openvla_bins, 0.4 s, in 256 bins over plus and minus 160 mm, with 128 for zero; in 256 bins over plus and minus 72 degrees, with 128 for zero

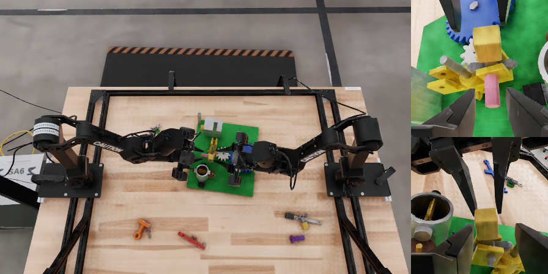R 44 66 1017, -90 -11 42, 18 -97 13, 30. L -20 62 1041, 78 8 62, -17 98 10, 20. Camera 1042, -1 -42 -91

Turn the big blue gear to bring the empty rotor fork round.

164 113 113 119 139 125 113 85 139 85 114 128 114 62
